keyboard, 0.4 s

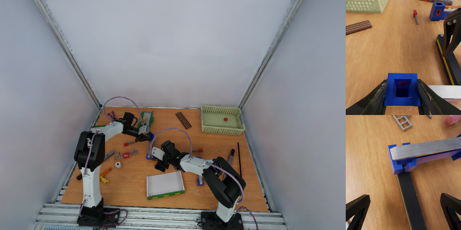R -85 844 349, -58 75 33, 30 -18 94, 91. L -142 814 481, 86 51 -2, -4 2 -100, 36. Camera 895, 0 77 63, 100 0 0

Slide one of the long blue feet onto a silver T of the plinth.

L> d1 x36
